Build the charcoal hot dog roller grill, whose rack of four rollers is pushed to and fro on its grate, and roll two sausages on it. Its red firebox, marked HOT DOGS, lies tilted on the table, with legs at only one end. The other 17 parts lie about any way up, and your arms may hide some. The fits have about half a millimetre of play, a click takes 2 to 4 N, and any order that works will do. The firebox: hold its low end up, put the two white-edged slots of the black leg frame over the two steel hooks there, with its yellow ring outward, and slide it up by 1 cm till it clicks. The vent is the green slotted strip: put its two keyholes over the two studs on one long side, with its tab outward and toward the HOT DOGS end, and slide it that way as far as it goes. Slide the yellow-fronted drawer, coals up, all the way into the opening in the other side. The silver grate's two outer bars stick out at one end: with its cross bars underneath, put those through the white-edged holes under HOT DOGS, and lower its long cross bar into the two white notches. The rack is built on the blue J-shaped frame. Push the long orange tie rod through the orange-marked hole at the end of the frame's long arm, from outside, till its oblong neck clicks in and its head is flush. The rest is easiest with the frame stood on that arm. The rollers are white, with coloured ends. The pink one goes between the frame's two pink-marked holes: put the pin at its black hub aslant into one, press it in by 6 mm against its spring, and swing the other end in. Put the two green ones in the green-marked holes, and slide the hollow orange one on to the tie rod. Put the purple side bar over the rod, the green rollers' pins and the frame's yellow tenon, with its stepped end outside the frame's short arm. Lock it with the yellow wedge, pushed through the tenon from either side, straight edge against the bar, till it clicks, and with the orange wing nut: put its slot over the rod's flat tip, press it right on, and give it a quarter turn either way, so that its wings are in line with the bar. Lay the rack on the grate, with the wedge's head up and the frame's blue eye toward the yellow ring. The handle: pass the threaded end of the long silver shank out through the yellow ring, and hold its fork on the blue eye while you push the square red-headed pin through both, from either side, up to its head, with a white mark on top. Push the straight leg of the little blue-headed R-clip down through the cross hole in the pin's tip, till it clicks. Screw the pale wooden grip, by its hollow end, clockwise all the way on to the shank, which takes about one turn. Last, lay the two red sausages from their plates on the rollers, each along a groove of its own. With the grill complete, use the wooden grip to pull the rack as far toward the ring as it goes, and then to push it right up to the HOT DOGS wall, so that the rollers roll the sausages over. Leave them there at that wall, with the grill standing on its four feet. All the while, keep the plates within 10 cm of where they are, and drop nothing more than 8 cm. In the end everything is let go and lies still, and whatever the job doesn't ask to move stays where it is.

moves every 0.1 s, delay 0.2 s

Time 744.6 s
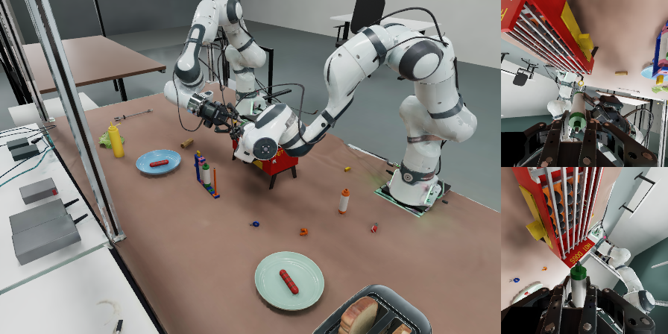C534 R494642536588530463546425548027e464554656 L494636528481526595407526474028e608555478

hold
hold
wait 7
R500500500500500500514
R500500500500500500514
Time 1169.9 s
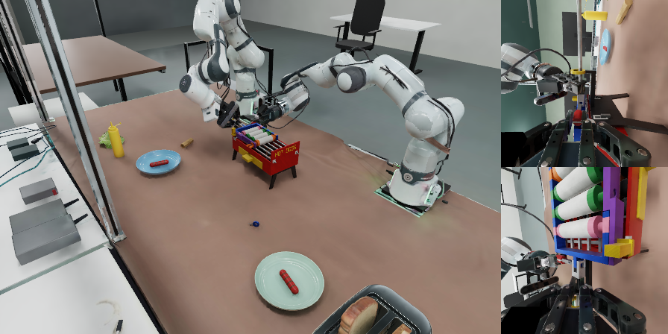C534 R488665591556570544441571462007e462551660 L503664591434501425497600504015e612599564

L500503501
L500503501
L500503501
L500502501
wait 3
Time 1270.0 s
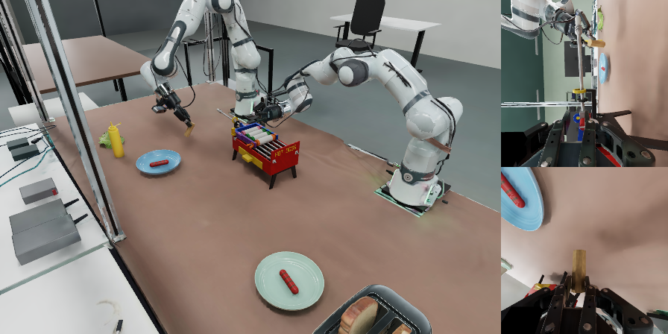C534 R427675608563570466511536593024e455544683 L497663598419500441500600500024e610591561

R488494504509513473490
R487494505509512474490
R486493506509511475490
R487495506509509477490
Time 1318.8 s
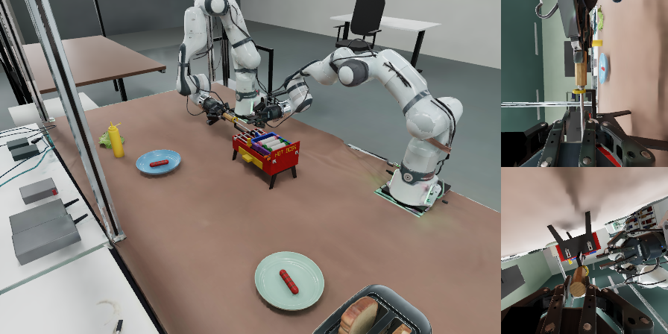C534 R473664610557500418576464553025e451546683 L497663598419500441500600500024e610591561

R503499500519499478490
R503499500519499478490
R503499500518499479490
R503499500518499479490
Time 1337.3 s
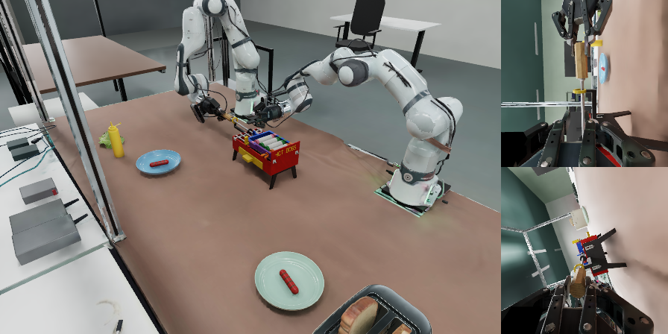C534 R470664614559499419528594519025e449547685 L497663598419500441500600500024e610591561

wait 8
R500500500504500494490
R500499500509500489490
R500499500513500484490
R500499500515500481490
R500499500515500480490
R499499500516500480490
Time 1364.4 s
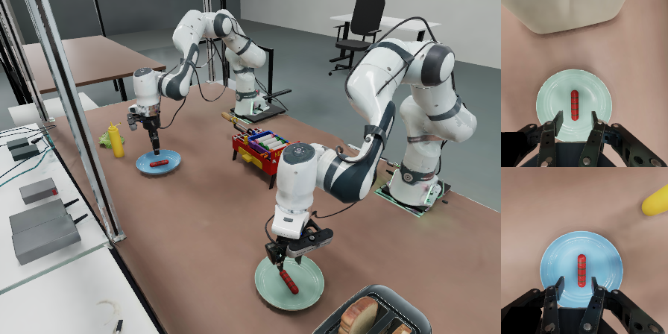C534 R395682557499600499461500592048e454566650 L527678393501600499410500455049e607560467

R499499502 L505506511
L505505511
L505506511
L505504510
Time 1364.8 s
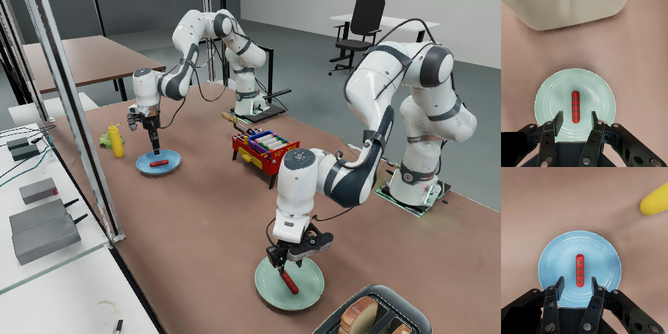C534 R395683557499600500461500592048e453566650 L527681394501600499410500455049e607561467

L505502510
L504499509
L504497509
L503496509
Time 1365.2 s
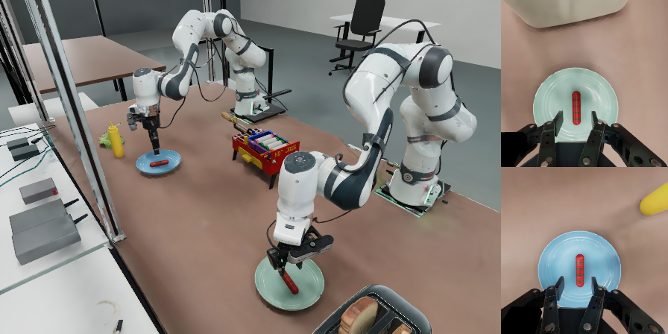C534 R395682557499600500461500592048e453566650 L528684394501600499410500455049e606562467

L503496509
L504496509
L503496509
L504496509
L504496509
L504496509
L504496509
L504496509
L503496509
L503495508
L503494506
L503494505
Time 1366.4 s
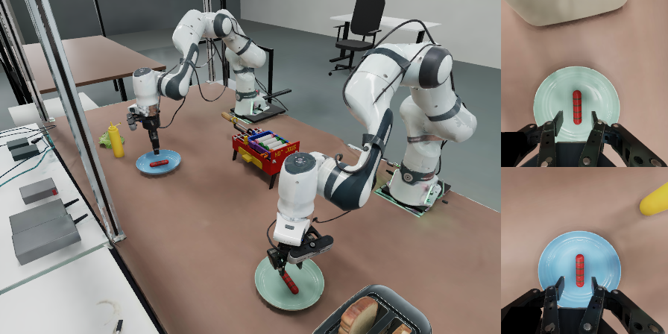C534 R395682557499600500461500592048e453566650 L528684395501600500410501456049e606562467

L503495504
L503495504
L502497503
L501498503
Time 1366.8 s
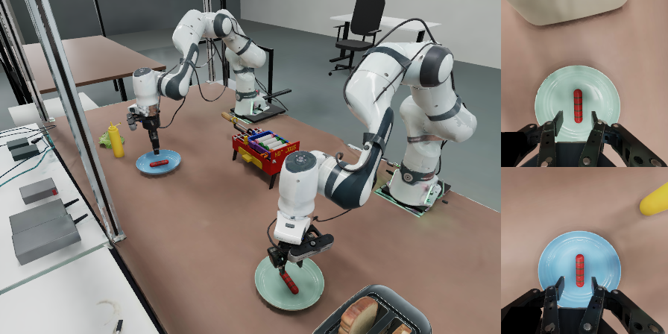C534 R395682557499600500461500592048e453566650 L528684396501600500410501456049e607561467

L501499502
L501500502
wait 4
R502509500500499499500 L500508503
R503517500 L500517504500499500500
R503527500 L499526503
R503533499 L498530500
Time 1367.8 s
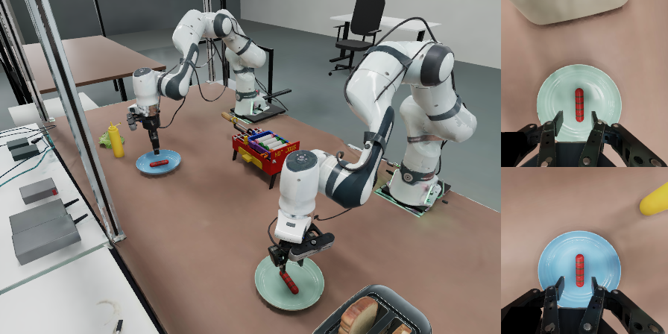C534 R395683557500600500461500592048e453566650 L529684397501600501410501456049e607560467

R501530498 L497528497
R500528496498499500494 L496527495499500501494
R499523495498499501494 L496524495499500501494
R498519495498499501495 L496522495499500501495
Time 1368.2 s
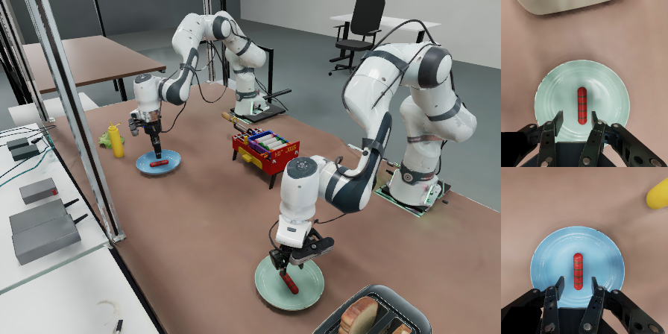C534 R396689559501600502461499592048e452569649 L530690399501600501410501456048e606562467

R498514495 L496517495
R497513495 L496515495
R497513495 L496514495
R497514495 L496514494
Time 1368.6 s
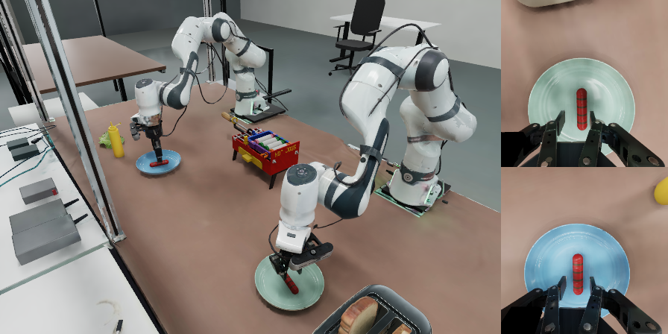C534 R396694559501600502461499592042e452571648 L530694399500600501410501456042e605564466

R497514495 L496515494
R497514495 L496515494
R497512495 L496514494
R497511495 L495513494
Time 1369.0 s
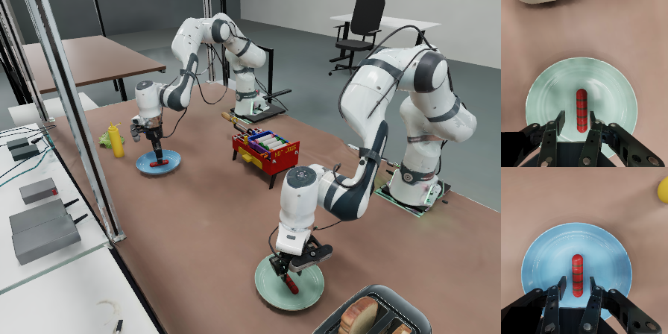C534 R396696559502600502461499592042e451572647 L530696399500600501410501456042e604565466

R497509494 L495510494
R497508494 L495509494
R497507494 L495508494
R497506494 L495507494
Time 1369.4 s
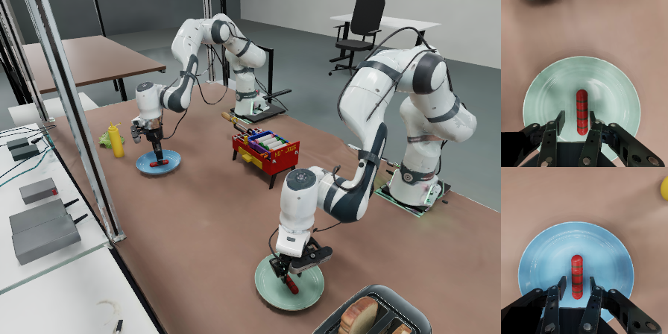C534 R396697559502600502461499592042e451572647 L530697399500600500410501456042e604565466

R497506494 L495507494
R497506495 L495507494
R497505496 L495507494
R497504496 L495507494
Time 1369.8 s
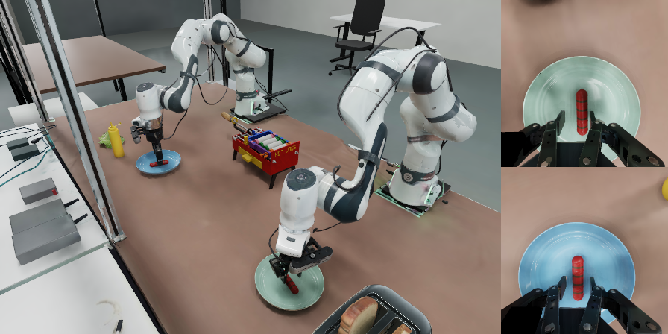C534 R396698558501600501461499592042e451572647 L530697399500600500410501456042e604565466

R497504496 L495507494
R497504496 L496506495
R498504497 L496504495
R499503497 L496501496
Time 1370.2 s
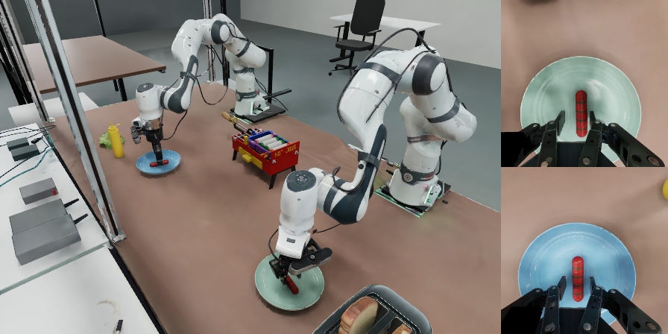C534 R396698558501600501461500592042e451573647 L530699399500600500410500456042e603566465

R499501498 L496500497
L496499497
L496499497
L496500497
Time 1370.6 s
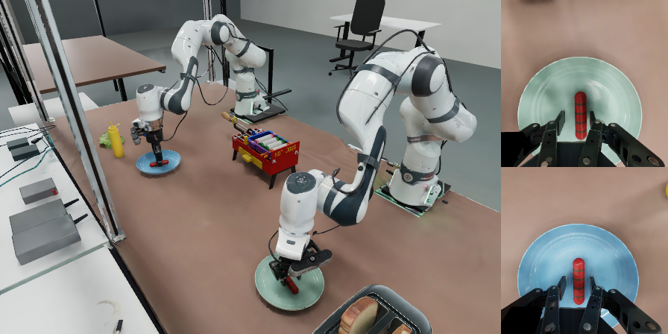C534 R396699558500600500461500592042e451573646 L530699398500600500410500456042e603567465

L497500497
L497500498
L497500498
L497500498
L497500497
L497500497
L497500497
L498500498
L498500498
L498500499
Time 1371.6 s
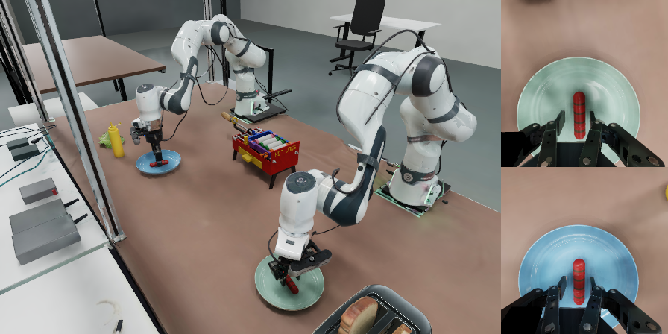C534 R395699557500600500460500592042e451573646 L529699398500600500410500456042e603567465

R501500500500500500460 L498500499501500499460
R501500500500500500460 L498500499501500499460
R500500500500500500460 L498500499501500499460
R500500501500500500474 L499500499501500499474
R500500501500500500480 L500500499501500499480
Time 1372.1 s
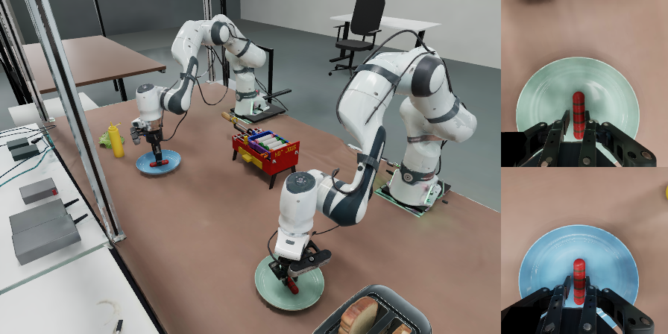C534 R396699557500600500460500592023e451573646 L529699398500600500410500456023e603567465

R500500501500500500480 L500500499501500499480
R500500500500500500480 L500500500501500500480
hold
hold
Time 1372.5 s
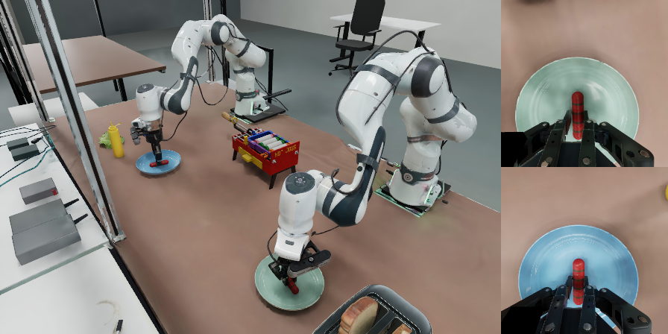C534 R395699557500600500460500592020e451573646 L529699398500600500410500456021e603567465

hold
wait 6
R500489500 L500489500
R500477500 L500477500
R504465500 L498466503499501500490
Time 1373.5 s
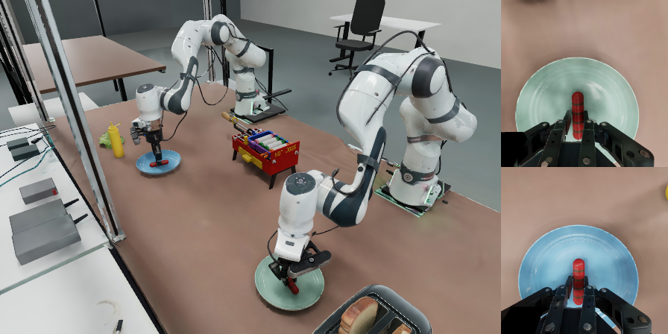C534 R395699557500600500460500592020e451573646 L529699398500600501410500456021e603567464

R509456502 L497457506
R522448503501498500490 L493452517499504499490
R533445504502497500490 L490450527499507499490
R548443506502497500490 L484450540499511499490
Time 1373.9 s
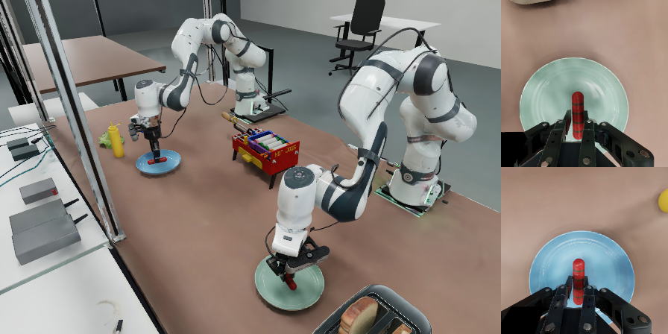C534 R395692555499600499460500592020e452571647 L526693398499600502410500456021e604565465

R559444510502497500490 L481452548499514499490
R566445515502497500490 L482453554498516499490
R569446520503498500490 L484454556498517498490
R569447526503498501490 L488454557498517498490
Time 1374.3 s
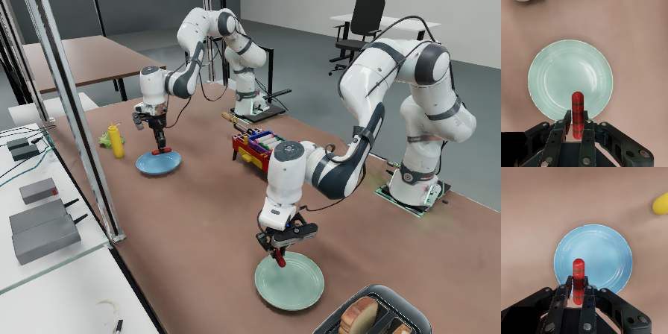C534 R405677552498600499455500589020e458563650 L519680409498600504406499466021e606559471

R568448529502498501490 L491454557498517498490
R567451533 L494454557497517499490
R567453537502499501490 L497454557497517499490
R560459539502499501490 L502458551496515499490
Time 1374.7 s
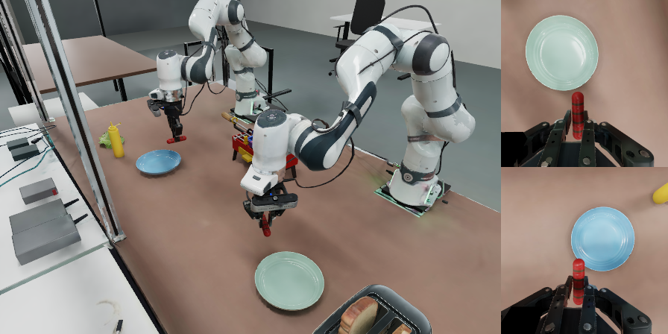C534 R423663552498600500450499587020e468552656 L510667427498600506402499482021e609554477

R555464539 L506463546496513499490
R549469538501500501490 L509468540496512499490
R535479531 L512479526496509499490
R535481532500501499490 L513479525496509499490
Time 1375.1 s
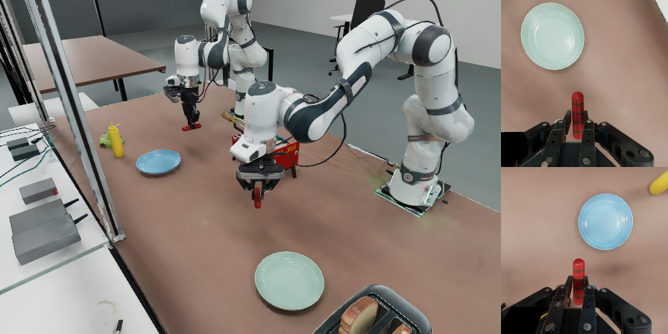C534 R439651558497600500447498585020e476543666 L506655444498600506400499497021e612550483

R537482533500501499490 L514478527496509499490
R543479535500501498490 L513474533496510498490
R538482530 L513479525496508499490
R540481533500502498490 L514478528496509499490
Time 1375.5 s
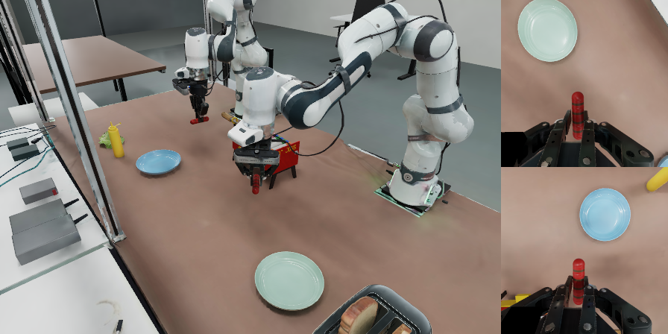C534 R447646563495600500445498583020e481539672 L505649453499600507400498506021e615547486

R541481535500502497490 L514478529495510499490
R545481538500501497490 L515477533495511499490
R546481540500501497490 L516480539495512499490
R546481542500501497490 L517483543495513500490
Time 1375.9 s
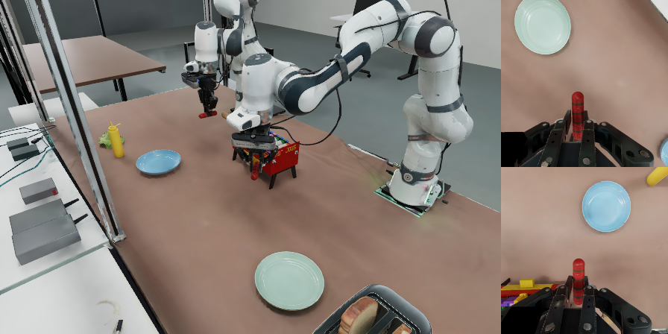C534 R456641568496600500443498582020e486536679 L505643463500600507401499515021e618545489

R542483542500501497490 L518487541495513500490
R537486540500501497490 L519493541495513500490
R533489538500501497490 L520498541495514500490
R531491536500501497490 L521501541495514500490
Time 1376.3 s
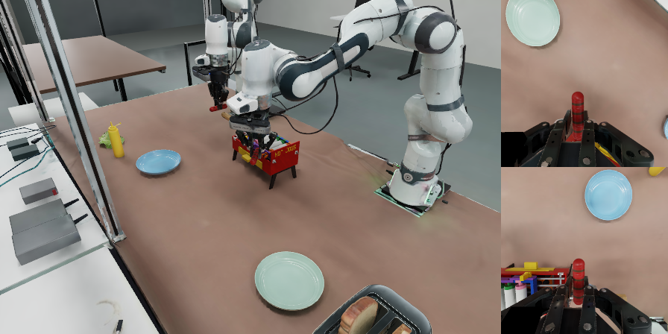C534 R467636575498600500441499581020e491533688 L505639477500600507404498528021e621543493

R527494532 L521503541495514500490
R523495529 L521504540494514501490
R520496526500501497490 L520504540494515502490
R516497522 L517502525494511502490
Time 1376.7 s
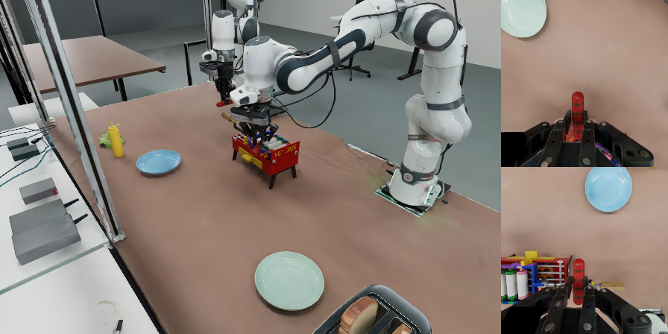C534 R474634581499600500440499580020e495532695 L508639492502600507409499541021e623541496

R513498519 L518502525495511503490
R511498516 L520502525495511503490
R510499515 L521504531495513503490
R510499515 L519502523495510503490
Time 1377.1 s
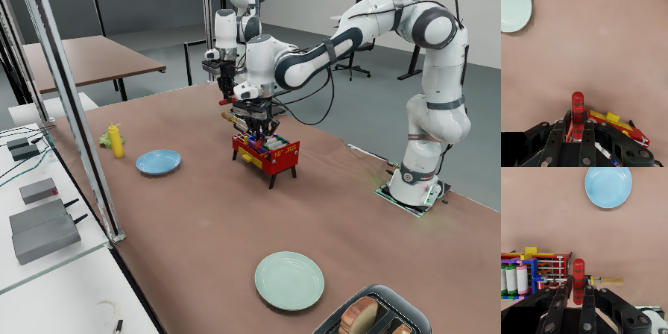C534 R476633583499600499440500580020e496532697 L511641504503600506415500552021e625540499

R510499515 L520503525495511503490
R509499515 L522503526495512503490
R509498514 L524504530495514504490
R509498514 L527504534494515504490
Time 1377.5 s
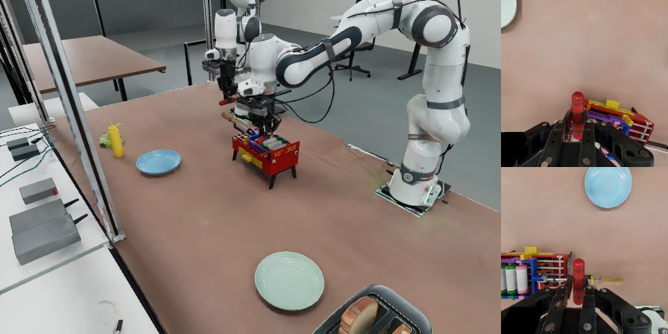C534 R476633583499600500440500580020e496532697 L514642514504600506421500561021e627539501

R509498514 L529504536494515504490
R509498514 L527503530494513504490
R509498514 L526505525495512504490
R508498513 L524508520495512504490
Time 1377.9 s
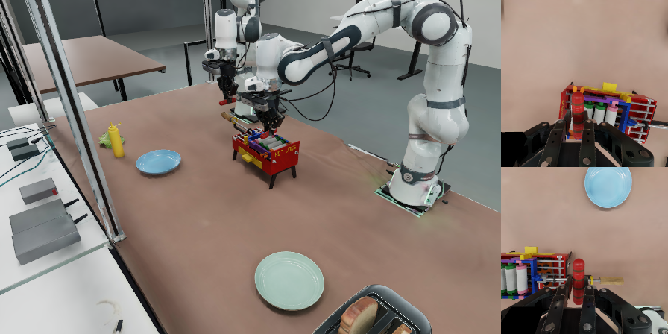C534 R476633583499600500440500580020e496532698 L520644527504600504430500572021e629539503

R505498510 L519507510495509504490
R502499506 L516511504495507504490
R500500503 L513513499496505504490
L511511496496503504490
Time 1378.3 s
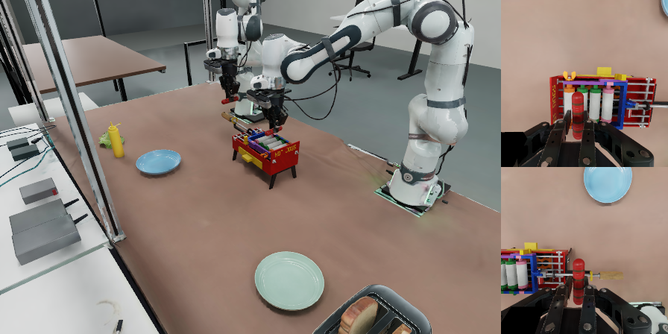C534 R478633586501600500441501581020e498532700 L525646536504600503438500579021e632538505

L509512494496502504490
L507512494496501504490
L505512493496501504490
L505512493496501503490
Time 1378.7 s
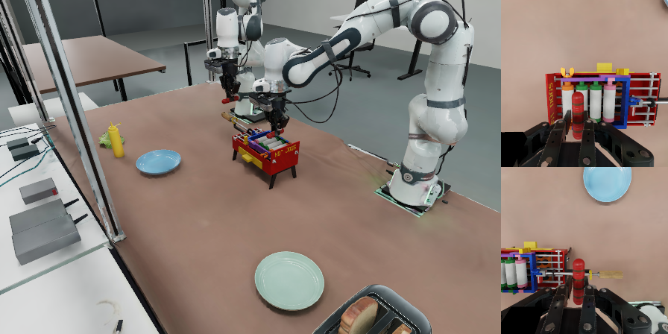C534 R478633587501600500441501581020e498532701 L527650537504600503440500580021e632538506

L504509494496501503490
L503509494496501503490
L502510495496501503490
L502512495496501503490
